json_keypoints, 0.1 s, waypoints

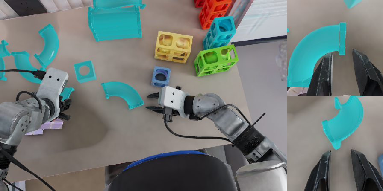R 212 -18 15, 32 82 -48, 93 -36 -1, 24. L 258 207 35, 30 -17 -94, -50 -87 0, 23. Camera 99 22 709, 19 -4 -98, -20 -98 0
{"right": {"points": [173.9, -116.5, 72.8, 191.4, -10.2, 15.7, 232.2, -26.2, 15.3]}, "left": {"points": [222.0, 228.2, 147.2, 247.0, 188.6, 34.6, 268.6, 225.9, 34.5]}}

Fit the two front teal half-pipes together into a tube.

{"right": {"points": [173.2, -106.5, 69.5, 190.5, 0.1, 12.8, 231.0, -15.5, 12.5]}, "left": {"points": [221.0, 229.4, 143.6, 246.2, 189.4, 31.2, 267.9, 226.8, 31.1]}}
